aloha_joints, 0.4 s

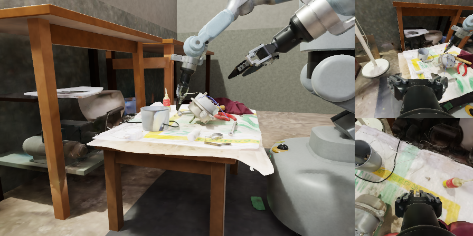R joints 28 68 -96 71 118 -35 17, 590 -94 41, 23 14 -96, 50 -86 0, 20. L joints 109 -79 -71 -135 -16 33 42, 291 324 204, 77 -23 -59, -27 -96 3, 104. Camera 237 983 230, 31 -93 -20, -95 -31 -1
[1.904, -1.382, -1.248, -2.357, -0.278, 0.577, 0.727, 1.00, 0.484, 1.184, -1.674, 1.236, 2.066, -0.610, 0.294, 0.19]

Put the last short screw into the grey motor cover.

[1.904, -1.382, -1.248, -2.357, -0.278, 0.577, 0.727, 1.00, 0.475, 1.250, -1.764, 1.164, 2.099, -0.557, 0.236, 0.19]
